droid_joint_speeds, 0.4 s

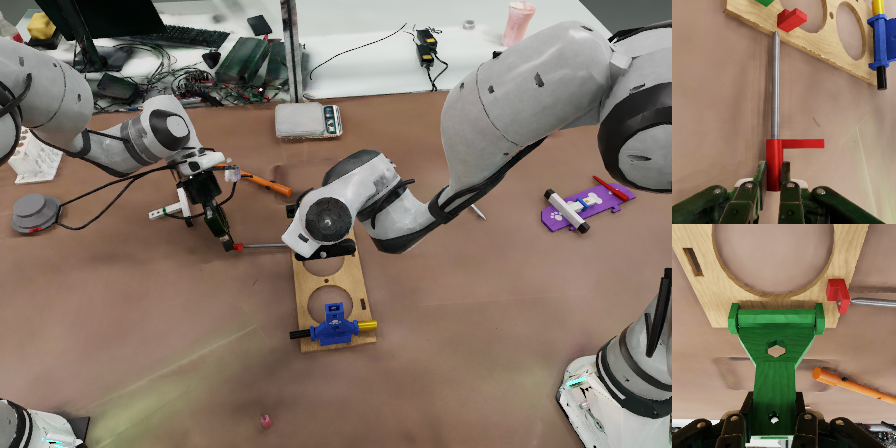R joints 48 25 8 -117 -80 141 -61, 438 -18 114, 69 1 -72, -4 100 -2, 34. L joints -18 39 -8 -104 -29 110 73, 411 196 32, -63 -31 -71, -73 -6 68, 15. Camera -202 3 857, 62 -6 -79, -10 -99 0

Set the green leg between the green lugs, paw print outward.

[0.01, 0.00, -0.01, 0.00, 0.00, 0.01, 0.00, 1.00, 0.00, 0.00, 0.00, 0.00, 0.00, 0.00, 0.00, 1.00]
